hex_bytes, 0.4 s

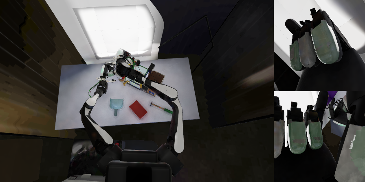R -55 875 536, 1 100 -6, 48 -5 -88, 37, tips 44 108 74, 49 45 80, 24 79 11, 36 79 -5, 51 78 -21. L -158 1019 594, 84 -47 28, -31 1 95, 34, tips 20 -106 68, 22 -44 71, 16 -78 7, 32 -76 -5, 50 -74 -17. Camera 1191, 0 94 35, 100 -1 0

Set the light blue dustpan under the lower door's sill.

69192A95279B7F16518AA800800800800800800800800800800800800800800800800800800800800800942800800800800800800800800800800800800800800800
